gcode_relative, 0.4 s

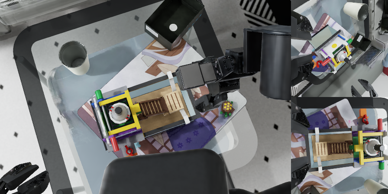R 288 -172 263, 6 32 -95, 100 -8 3, 46. L 225 261 265, 35 -77 -53, -62 -61 49, 29. Camera 130 16 1174, 20 -7 -98, -33 -94 0

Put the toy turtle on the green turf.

T1 G91 G1 X-4.3 Y-42.0 Z-16.1 A0.1 B1.5 C12.7 S46.4
